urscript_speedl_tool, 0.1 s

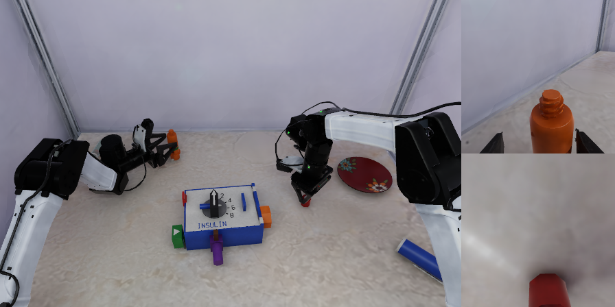R 210 626 566, 0 100 0, 72 0 70, 42. L -204 593 774, 75 -4 66, 66 3 -75, 57. Camera 665, 0 64 77, 100 0 0

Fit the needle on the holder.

speedl(in_tool([-0.006, -0.002, -0.001, 0.00, 0.00, 0.00]), a=5) # right
rq_move(143) # right
speedl(in_tool([0.000, 0.000, 0.000, 0.00, 0.00, 0.00]), a=5) # left
rq_move(100) # left
